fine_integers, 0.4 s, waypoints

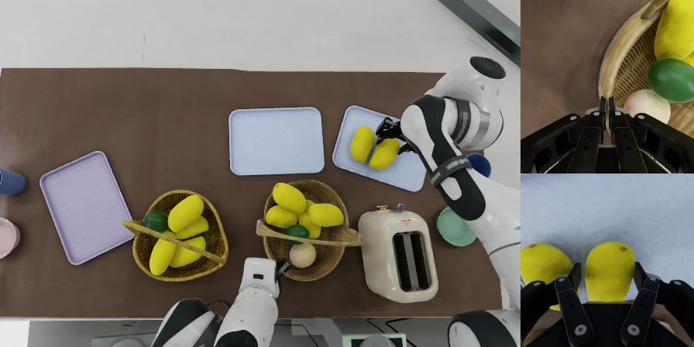R 668 -416 41, -19 10 -98, -44 -90 -1, 68. L 323 -60 75, 22 -24 -94, 63 -70 33, 6. Camera 454 -4 851, 16 -2 -99, 0 -100 2
66819,-41566,4086,-29868,6993,3276,6783,32295,-5978,7537,26362,10170,1714,604

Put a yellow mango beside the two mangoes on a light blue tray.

63822,-37819,11508,-29265,10112,3586,7869,32295,-5978,7537,26368,10164,1697,0
